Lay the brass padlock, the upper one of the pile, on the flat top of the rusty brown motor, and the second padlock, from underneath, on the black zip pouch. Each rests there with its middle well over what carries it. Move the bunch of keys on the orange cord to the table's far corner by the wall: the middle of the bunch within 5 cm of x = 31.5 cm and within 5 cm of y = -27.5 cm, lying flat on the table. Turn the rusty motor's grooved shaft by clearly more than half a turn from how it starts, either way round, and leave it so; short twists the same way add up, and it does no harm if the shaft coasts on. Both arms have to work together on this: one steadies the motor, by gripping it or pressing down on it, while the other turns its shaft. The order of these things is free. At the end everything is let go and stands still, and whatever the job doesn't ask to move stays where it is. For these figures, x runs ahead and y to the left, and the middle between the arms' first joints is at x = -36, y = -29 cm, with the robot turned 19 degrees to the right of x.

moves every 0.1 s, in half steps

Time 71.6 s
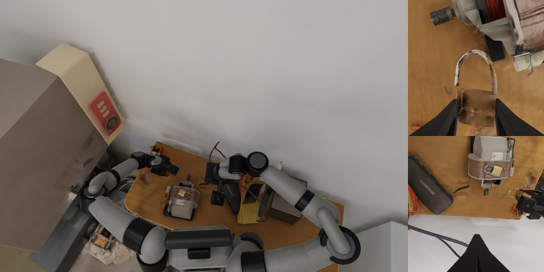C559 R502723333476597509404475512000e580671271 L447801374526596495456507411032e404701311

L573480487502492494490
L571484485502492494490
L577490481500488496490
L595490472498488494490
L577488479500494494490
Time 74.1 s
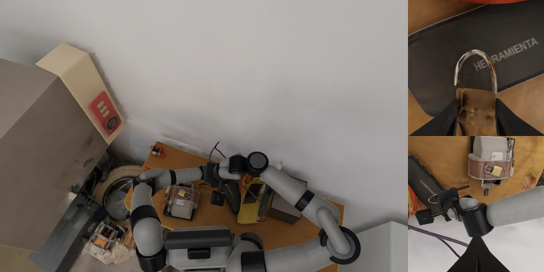C559 R502723333476597509404475512000e580671271 L518821368533594507503506400032e436733333

L536520504
L524520505
L518518503
L518514501
L518508503
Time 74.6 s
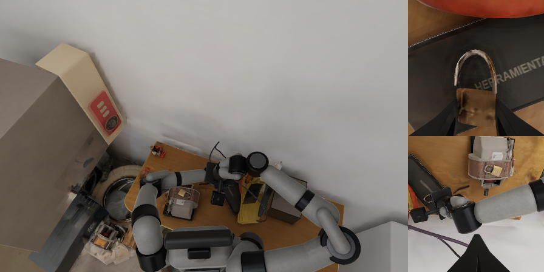C559 R502723333476597509404475512000e580671271 L522826369532594507503507400032e441737333

L514504503
L512504501
L510506500
L510506502
L510506500
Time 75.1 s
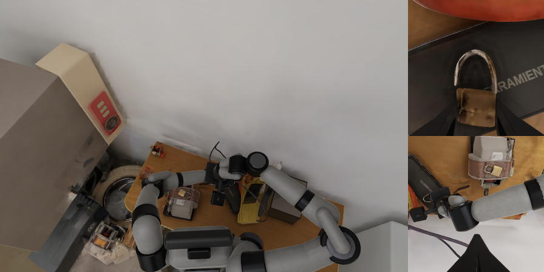C559 R502723333476597509404475512000e580671271 L523828370533594508504507400032e442739333

L510504500
L508500498
L506500498
L506500498
L506500498
L506500498
L506500498
L506500498
L506500498
L506500498500498498521
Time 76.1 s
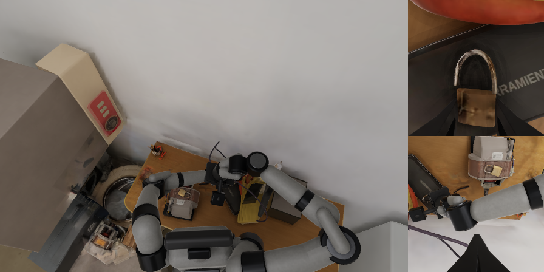C559 R502723333476597509404475512000e580671271 L524829370533594508504507400034e443739333

L504500498500498498521
L504498498500500498514
L502496500
L500486502
L498476500
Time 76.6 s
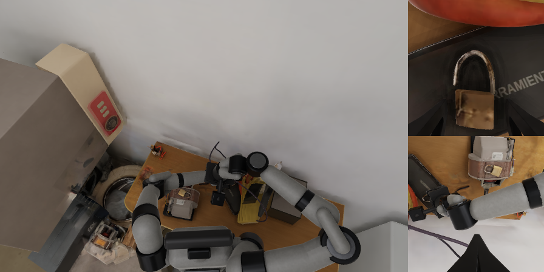C559 R502723333476597509404475512000e580671271 L523829370533594508504507400051e442739333

L484452499
L480426495
L468420499
L454428498
L460452496
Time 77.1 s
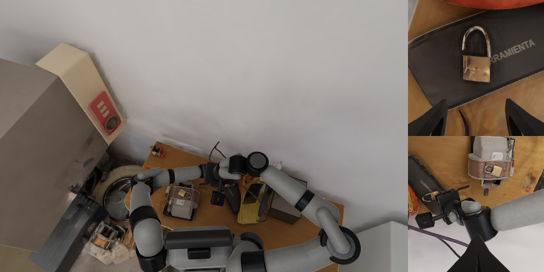C559 R502723333476597509404475512000e580671271 L515815369533594508504507400051e433730333

L474466497
L494478494
L504486492
L506490492
L506490492
L506490492
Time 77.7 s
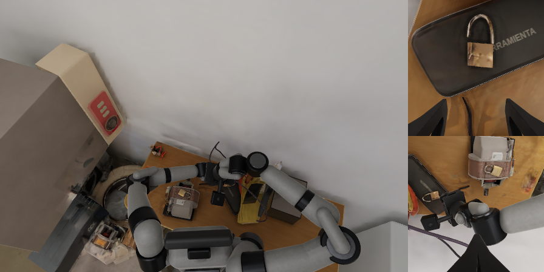C559 R502723333476597509404475512000e580671271 L513813369533594509504508400051e430727332

L506490492
L504492496
L502496498
hold
hold
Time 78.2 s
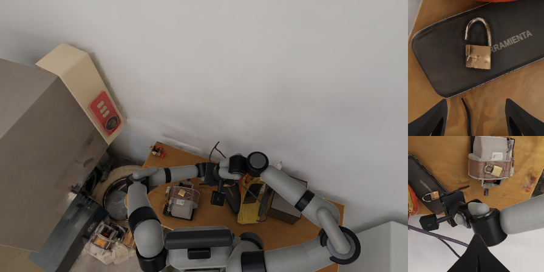C559 R502723333476597509404475512000e580671271 L513812369533594509504508400051e430727332

hold
hold
hold
hold
hold
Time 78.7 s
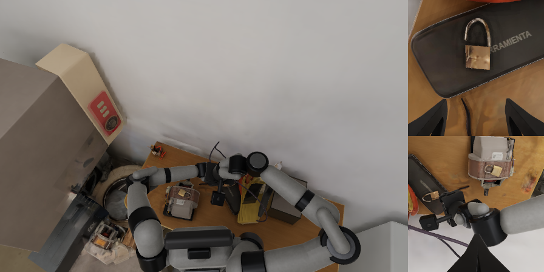C559 R502723333476597509404475512000e580671271 L513811369533594509504508400051e430727332

hold
hold
hold
hold
hold
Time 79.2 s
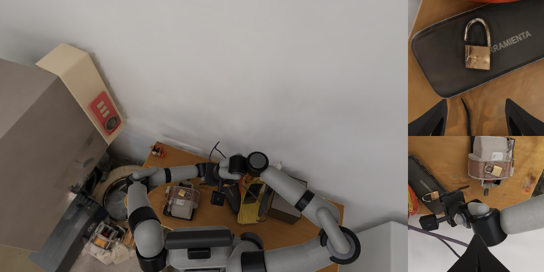C559 R502723333476597509404475512000e580671271 L513811369533594509504508400051e430727332

done
